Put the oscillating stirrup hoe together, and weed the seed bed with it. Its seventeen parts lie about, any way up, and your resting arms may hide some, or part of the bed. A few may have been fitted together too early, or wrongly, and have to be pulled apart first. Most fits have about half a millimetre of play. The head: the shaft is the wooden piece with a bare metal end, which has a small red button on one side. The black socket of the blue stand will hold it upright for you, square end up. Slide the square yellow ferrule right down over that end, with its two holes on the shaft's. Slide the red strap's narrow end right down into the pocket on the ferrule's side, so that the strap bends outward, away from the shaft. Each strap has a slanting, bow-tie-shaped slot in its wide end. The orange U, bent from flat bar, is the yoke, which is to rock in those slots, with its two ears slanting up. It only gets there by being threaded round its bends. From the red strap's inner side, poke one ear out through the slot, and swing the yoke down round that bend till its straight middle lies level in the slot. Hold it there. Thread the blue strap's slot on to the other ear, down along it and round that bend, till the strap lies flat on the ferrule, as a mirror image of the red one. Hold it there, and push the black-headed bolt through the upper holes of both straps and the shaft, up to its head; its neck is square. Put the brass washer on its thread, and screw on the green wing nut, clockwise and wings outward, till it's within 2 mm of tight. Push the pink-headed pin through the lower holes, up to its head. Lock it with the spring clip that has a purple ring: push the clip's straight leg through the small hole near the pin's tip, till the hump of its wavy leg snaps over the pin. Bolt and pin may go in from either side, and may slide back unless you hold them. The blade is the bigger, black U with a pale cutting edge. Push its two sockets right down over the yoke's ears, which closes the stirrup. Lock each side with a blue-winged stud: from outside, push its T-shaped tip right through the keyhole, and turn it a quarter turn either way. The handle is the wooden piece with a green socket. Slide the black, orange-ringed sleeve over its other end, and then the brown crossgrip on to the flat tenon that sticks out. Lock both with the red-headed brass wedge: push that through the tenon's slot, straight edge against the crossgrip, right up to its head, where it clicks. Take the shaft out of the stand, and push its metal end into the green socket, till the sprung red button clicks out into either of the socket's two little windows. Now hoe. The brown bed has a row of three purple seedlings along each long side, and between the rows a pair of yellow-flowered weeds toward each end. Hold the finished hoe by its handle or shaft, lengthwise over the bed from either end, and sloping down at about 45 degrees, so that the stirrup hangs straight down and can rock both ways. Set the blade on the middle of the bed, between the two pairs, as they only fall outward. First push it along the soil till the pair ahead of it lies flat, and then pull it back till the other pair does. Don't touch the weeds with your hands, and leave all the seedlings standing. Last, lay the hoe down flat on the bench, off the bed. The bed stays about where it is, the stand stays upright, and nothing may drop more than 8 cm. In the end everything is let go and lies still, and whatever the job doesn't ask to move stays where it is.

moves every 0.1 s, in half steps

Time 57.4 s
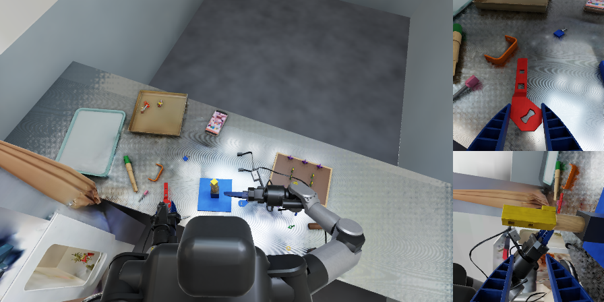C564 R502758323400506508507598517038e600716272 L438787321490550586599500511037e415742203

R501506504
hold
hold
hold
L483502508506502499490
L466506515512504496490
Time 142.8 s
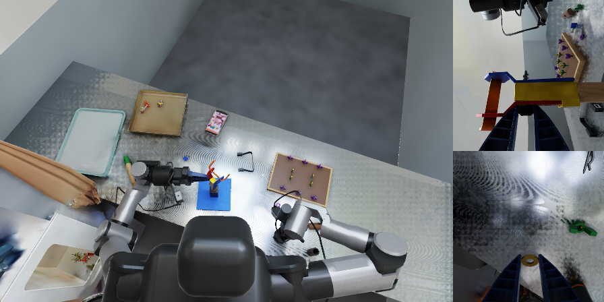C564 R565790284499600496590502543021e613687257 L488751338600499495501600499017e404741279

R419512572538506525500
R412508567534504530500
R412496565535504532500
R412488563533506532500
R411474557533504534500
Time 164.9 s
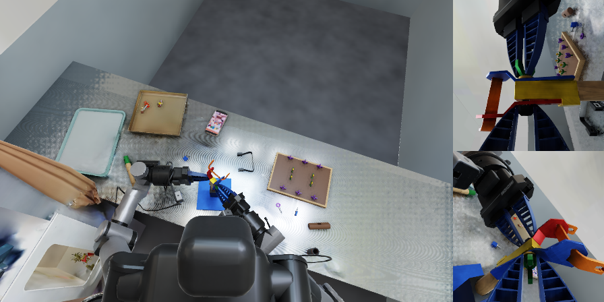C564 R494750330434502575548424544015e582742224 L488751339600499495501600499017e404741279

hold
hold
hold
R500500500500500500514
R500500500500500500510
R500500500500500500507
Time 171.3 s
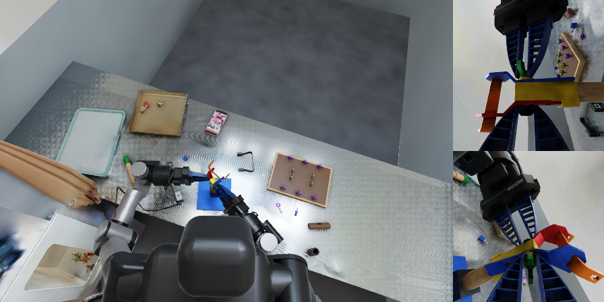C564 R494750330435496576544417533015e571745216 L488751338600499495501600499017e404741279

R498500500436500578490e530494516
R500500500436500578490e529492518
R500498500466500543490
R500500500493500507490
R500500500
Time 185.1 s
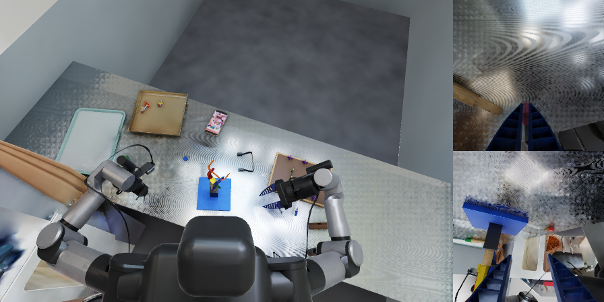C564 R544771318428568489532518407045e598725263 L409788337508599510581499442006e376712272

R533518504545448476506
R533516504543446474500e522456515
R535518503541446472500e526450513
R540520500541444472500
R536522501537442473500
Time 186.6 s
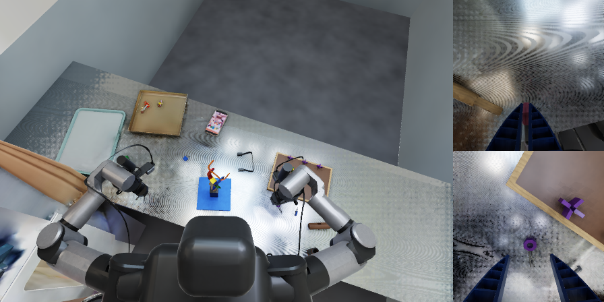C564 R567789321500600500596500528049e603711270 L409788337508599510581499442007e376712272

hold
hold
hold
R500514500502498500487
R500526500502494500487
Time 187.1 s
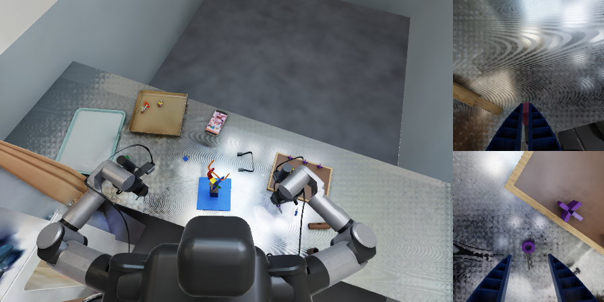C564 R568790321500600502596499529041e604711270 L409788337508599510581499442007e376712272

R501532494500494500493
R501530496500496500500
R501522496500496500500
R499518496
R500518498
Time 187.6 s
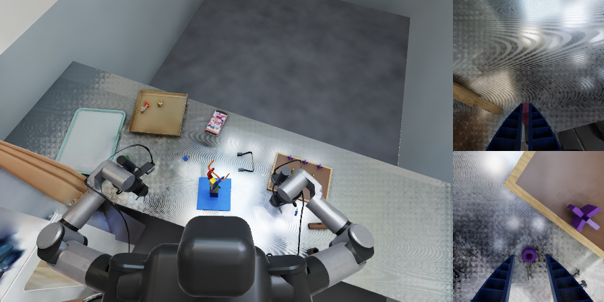C564 R568796321500600502595499532037e603713269 L409788337508599510581499442007e376712272

R500518498
R502516498
R501512496
R501510496
R500510498
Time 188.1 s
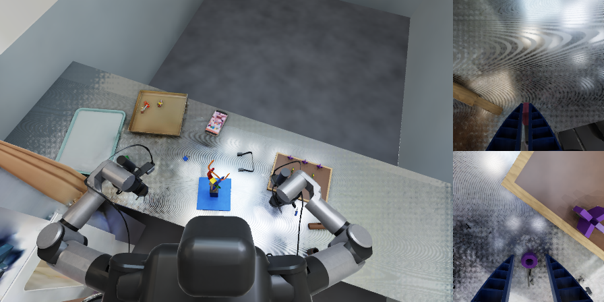C564 R568799321500600502595499532037e602714269 L409788337508599510581499442007e376712272

R500508498
R500504498
hold
hold
hold
hold
hold
R502502500
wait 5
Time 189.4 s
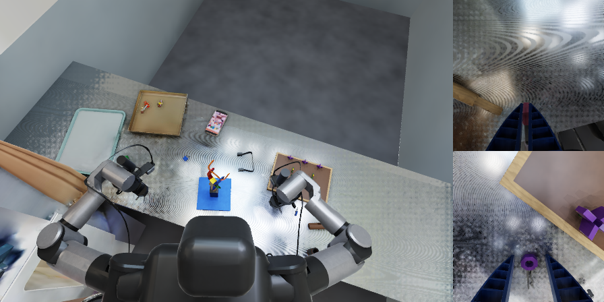C564 R568799321500600502595499532037e602715269 L409788337508599510581499442007e376712272

R500500500500500500463
R500500500500500500463
R500500500500500500478
R500500500500500500482
R500500500500500500482
R500500500500500500482
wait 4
R500488500
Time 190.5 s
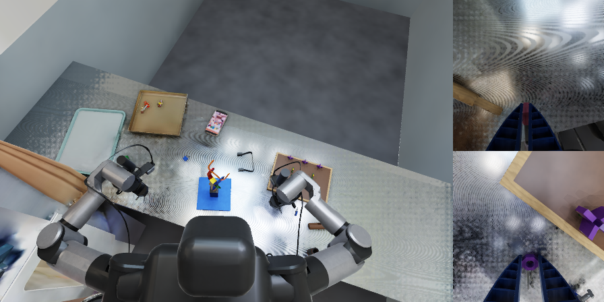C564 R568799321500600502595499532019e602715269 L409788337508599510581499442007e376712272

R500476500
R500452502
R501434504
R501456506
R501484506
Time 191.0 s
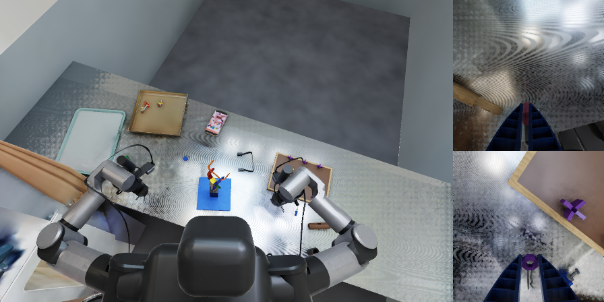C564 R568790321500600502595499532019e604710269 L409788337508599510581499442007e376712272

hold
hold
R483478510504506512490
R467456521507514523490
R451448537511524539490
R433452544513530553490
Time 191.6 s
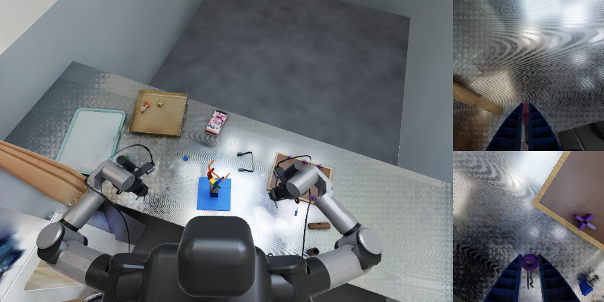C564 R558781326478597509596520522019e606709266 L409788337508599510581499442007e376712272

R434458546516532554490
R433462544514532555490
R429466542514532557490
R429470542514532557490
R429472538512532557490
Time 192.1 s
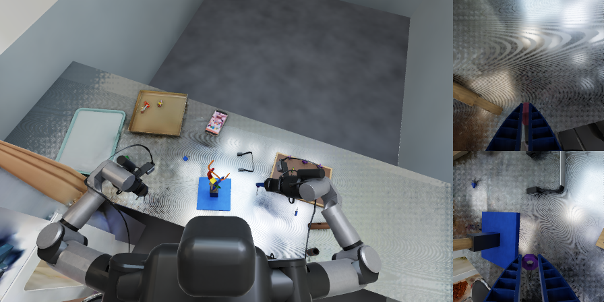C564 R539771338438571533576565502019e604719254 L409788337508599510581499442007e376712272

R427472540512532557490
R425472539514532557490
R422472537514532557490e425596452
R420472533512530559490e405598453
R418470536514530559490
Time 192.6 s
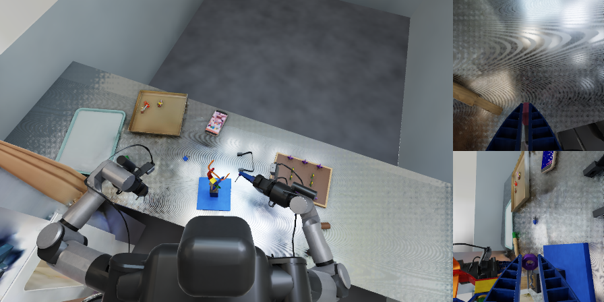C564 R518763349425528560533594498019e587741243 L409788337508599510581499442007e376712272

R413474530512532559490
R406476521510530557490
R425488494505518536490
R444496475500506516490
R475498483
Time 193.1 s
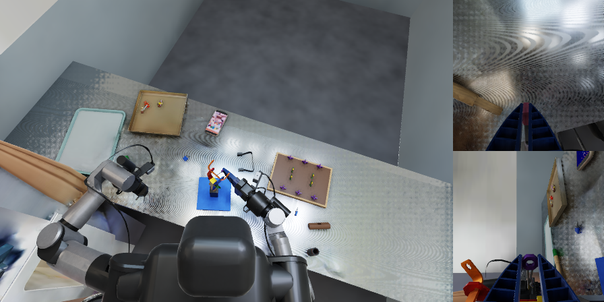C564 R500759350432500573501600501019e563753234 L409788337508599510581499442007e375711272

R491498493
hold
hold
L482474500502500502495
L464448503
L437428509505502509495
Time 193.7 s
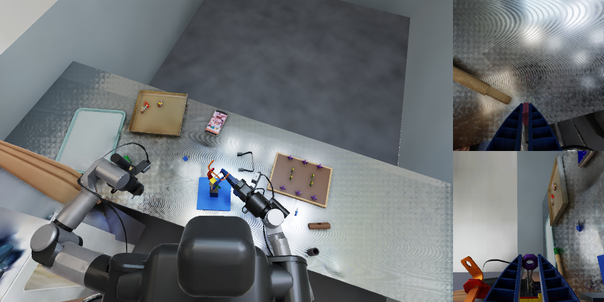C564 R500758349432500573501600501019e562753233 L404781337507599511581501441007e373706270

L421422511508504515495
L410430521518514528495
L407440531528522539495
L441456541536532541495
L472468546542538543495
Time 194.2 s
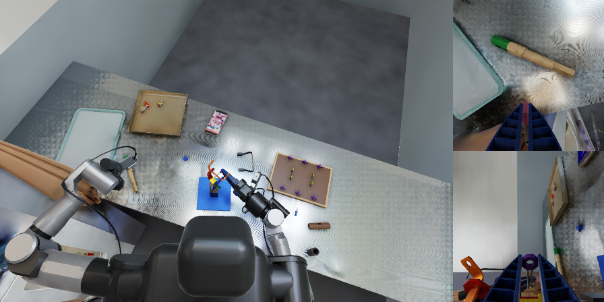C564 R500758349432500573501600501019e562753233 L384765346482591537562539433007e369693263

L526478543543546534495
L562480540542550528495
L595482527541548521495e497534478
L611484515536546513495e499552480
L620486504531544506495
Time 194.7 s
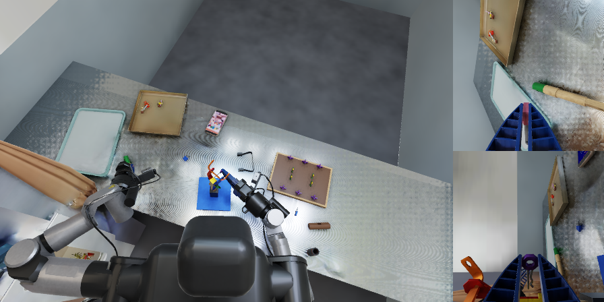C564 R500758349432500573501600501019e562753233 L404758355489565575521576438006e368698257

L619486496531540504495
L619488483527538502495
L620490477524536501495
L617488472522534499495
L616490466520534495495
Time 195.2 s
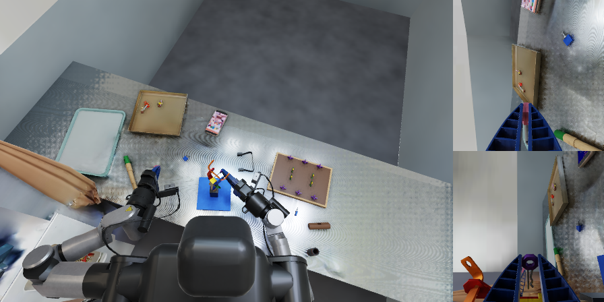C564 R500758349432500573501600501019e562753233 L435753351516544588501589455006e370713253

L612488462520532495495
L609490457520530495495
L610490450519530493495
L608492447517530494495
L605494443517530494495
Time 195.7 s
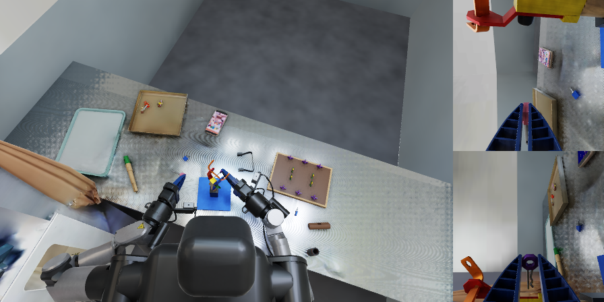C564 R500758349432500573501600501019e562753233 L463749339543526587495596474006e377726246

L605494441517530494495
L600500438515528494495
L600500436517528492495
L600510436517526492495
L598518438515526492495
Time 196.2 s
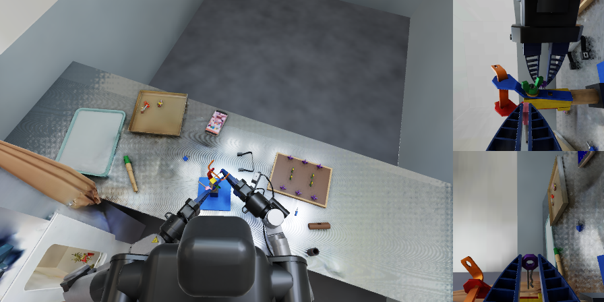C564 R500758349432500573501600501019e562753233 L490748323565508575496600493006e388739237

L596536452511522492495
L590552467509518495495
L559546488503510495495
L523536507
L505516509
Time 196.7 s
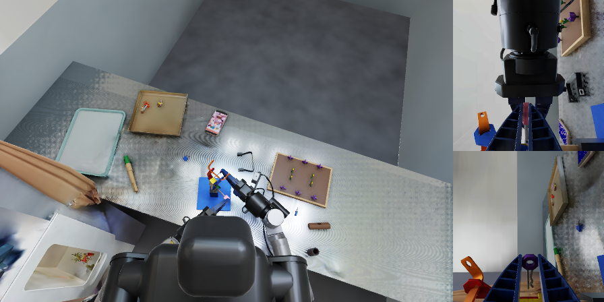C564 R500758349432500573501600501019e562753233 L506758317574501568500600498007e408750224

L501506504e520504485
Le511502490
hold
hold
hold
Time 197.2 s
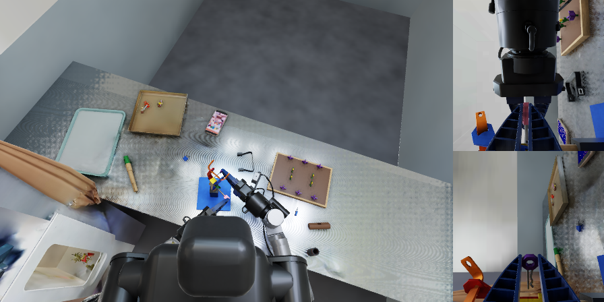C564 R500758349432500573501600501019e562753233 L506758318573501568500600498007e410750222

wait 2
L496500503502502500495
L492500503
L487502508500502500495e496498501
L489502506e485498510
L491498505
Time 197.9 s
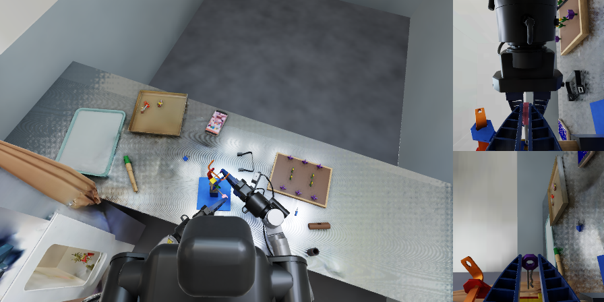C564 R500758349432500573501600501019e562753233 L504758319575501566500600499007e411750221

L492498503500504500495
L495496505
L497498505
Le507502495
hold
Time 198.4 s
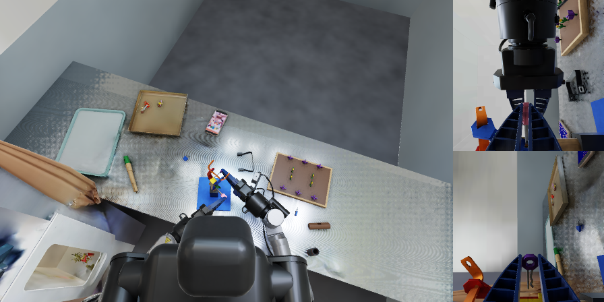C564 R500758349432500573501600501019e562753233 L503758319576501565500600499007e410750222

hold
hold
hold
L498500502
L496500503
L497500505
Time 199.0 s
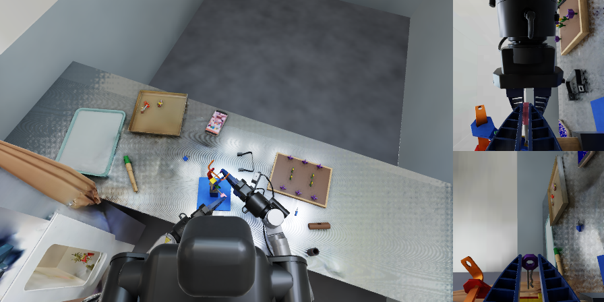C564 R500758349432500573501600501019e562753233 L503758320576501565500600499007e410750221

L497500506
L499498506
L501500506
L503500506e505504503
L505500505
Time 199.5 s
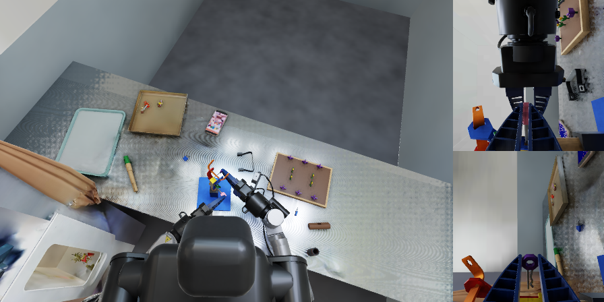C564 R500758349432500573501600501019e562753233 L503758321576501565500600499007e410750223

L503500504
hold
hold
hold
L499500504
L497500508500498500495
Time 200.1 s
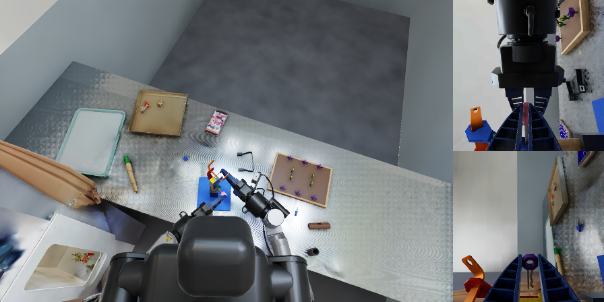C564 R500758349432500573501600501019e562753233 L503758321576501565500600499006e410751223

L493498511
L493500509500496502495
L495500507e502500500
L495500505e507502495
L495500505
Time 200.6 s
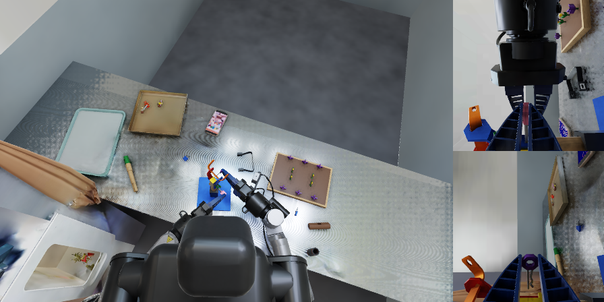C564 R500758349432500573501600501019e562753233 L502758322575501566499600499007e410751224

L495500505
hold
hold
L497500505e507502495
L493500507e506502497
L493500507
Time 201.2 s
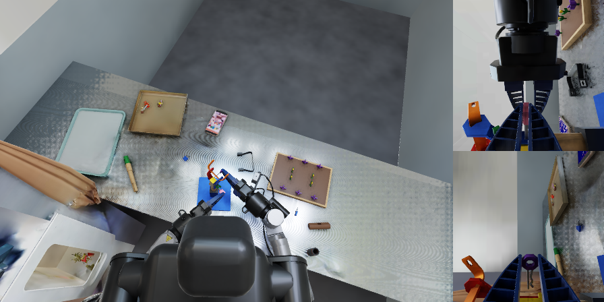C564 R500758349432500573501600501019e562753233 L501758324574501567499600499007e411751224

L493500507
L493500507
L493500507
L496500503
L496500503
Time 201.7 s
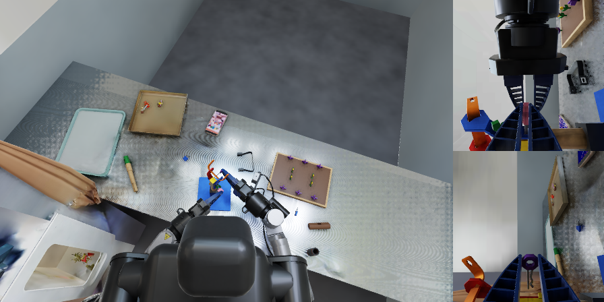C564 R500758349432500573501600501019e562753233 L500758325574501567499600499007e410751224

L495500505
L497500505
L497500505
L495500507
L497500505
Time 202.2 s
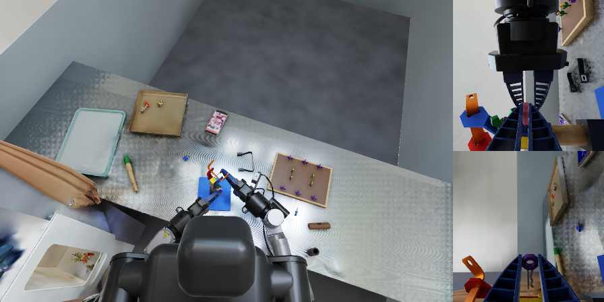C564 R500758349432500573501600501019e562753233 L499758327574501567499600499007e410751225

hold
hold
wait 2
L498500502e507502495
L495500505500500498495e507502495
L493500507
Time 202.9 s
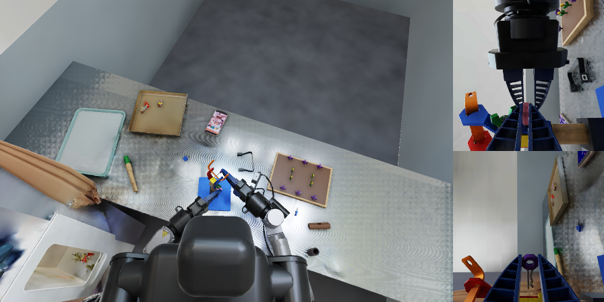C564 R500758349432500573501600501019e562753233 L498758327575501567500600499007e410751225

L493500507500498500495
L495500507
L493500509
L495500507
hold
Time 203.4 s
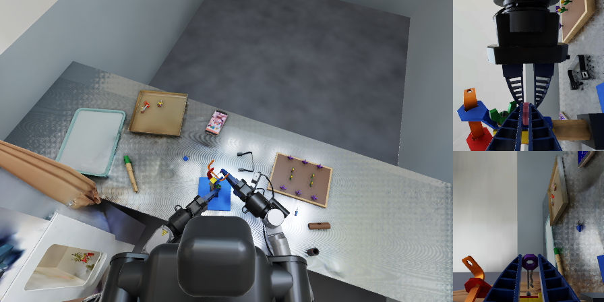C564 R500758349432500573501600501019e562753233 L497758329574501567500600499007e410752226

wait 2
R496502499500498500490
R489502495498494500490
R485500494498492498490
R485498494498492498490e530492516
R489498495500494500490e528492512
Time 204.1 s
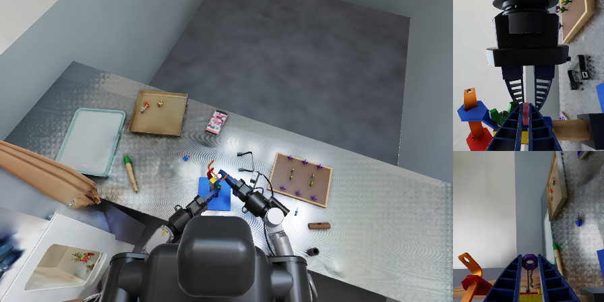C564 R497759348429501570501600500019e565752235 L497758329574501567500600499007e410752226

R494500497
hold
hold
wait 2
R498500500500502500490
R498500498
